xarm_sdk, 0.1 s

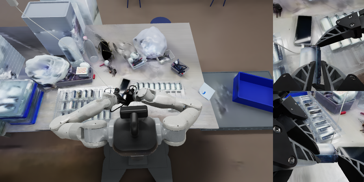R 335 95 144, 25 72 -64, 94 -35 -2, 72. L 330 107 156, 46 -27 -85, -36 -93 9, 11. Camera -164 -14 1232, 46 0 -89, -3 -100 -2
right.set_servo_cartesian([335.4, 95.2, 143.9, -178.1, -49.8, 68.1])
right.set_gripper_position(770)
left.set_servo_cartesian([329.7, 107.3, 155.9, 173.7, -31.7, -17.9])
left.set_gripper_position(122)

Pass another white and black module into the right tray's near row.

right.set_servo_cartesian([335.3, 92.6, 143.8, -178.1, -49.9, 68.2])
right.set_gripper_position(341)
left.set_servo_cartesian([332.0, 114.5, 166.5, 174.0, -31.9, -18.0])
left.set_gripper_position(119)
